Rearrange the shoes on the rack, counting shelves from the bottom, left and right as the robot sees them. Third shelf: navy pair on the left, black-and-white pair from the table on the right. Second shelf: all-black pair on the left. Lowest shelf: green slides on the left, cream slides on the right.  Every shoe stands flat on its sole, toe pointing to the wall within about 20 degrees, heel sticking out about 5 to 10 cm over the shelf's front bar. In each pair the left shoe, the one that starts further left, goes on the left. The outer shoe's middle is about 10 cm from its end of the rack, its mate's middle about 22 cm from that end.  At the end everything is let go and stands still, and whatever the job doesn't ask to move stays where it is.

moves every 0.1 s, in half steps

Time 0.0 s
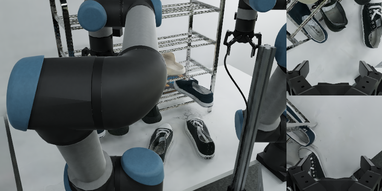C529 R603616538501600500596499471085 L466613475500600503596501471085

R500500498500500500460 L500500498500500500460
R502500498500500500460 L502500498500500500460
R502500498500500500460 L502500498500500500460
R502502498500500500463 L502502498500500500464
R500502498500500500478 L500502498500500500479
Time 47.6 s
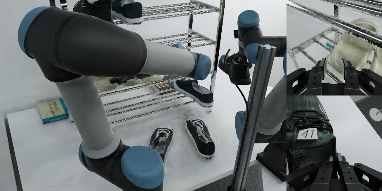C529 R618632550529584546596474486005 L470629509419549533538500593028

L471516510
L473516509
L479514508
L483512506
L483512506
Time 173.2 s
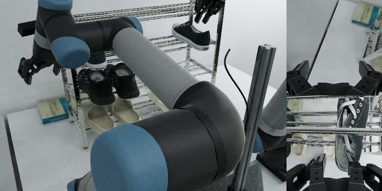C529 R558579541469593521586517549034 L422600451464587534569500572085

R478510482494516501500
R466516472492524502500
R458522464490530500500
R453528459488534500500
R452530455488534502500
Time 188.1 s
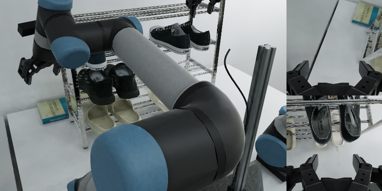C529 R554565515498594535593489535066 L422600451464587534569500572085

R527454443500500500525
R511480475500500500512
hold
hold
hold
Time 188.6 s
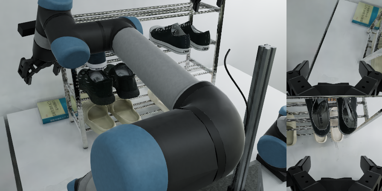C529 R556561510498594535593489535085 L422600451464587534569500572085

hold
hold
hold
hold
hold
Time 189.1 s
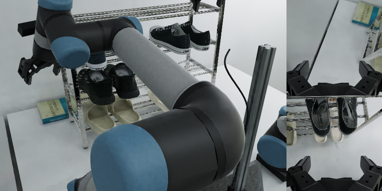C529 R556560510498594535593489535085 L422600451464587534569500572085

hold
hold
hold
hold
hold
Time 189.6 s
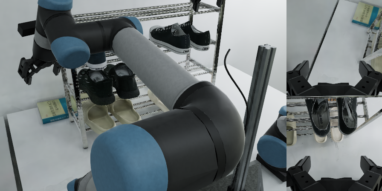C529 R556560510498594535593489535085 L422600451464587534569500572085

done
